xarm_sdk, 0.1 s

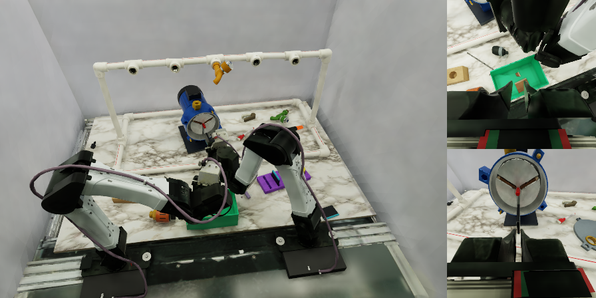R 384 -27 107, 98 22 0, 22 -97 -4, 6. L 122 -4 137, 80 -32 -50, -36 -93 1, 26. Camera -425 22 886, 71 -9 -70, -12 -99 0
right.set_servo_cartesian([384.0, -26.7, 106.8, -92.9, -87.7, -74.3])
right.set_gripper_position(56)
left.set_servo_cartesian([122.3, -3.9, 137.4, 179.1, -59.8, -20.5])
left.set_gripper_position(259)

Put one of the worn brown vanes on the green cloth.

right.set_servo_cartesian([388.7, -25.2, 104.3, -102.4, -88.0, -64.9])
right.set_gripper_position(0)
left.set_servo_cartesian([122.7, -4.5, 136.8, 179.1, -59.8, -20.3])
left.set_gripper_position(264)
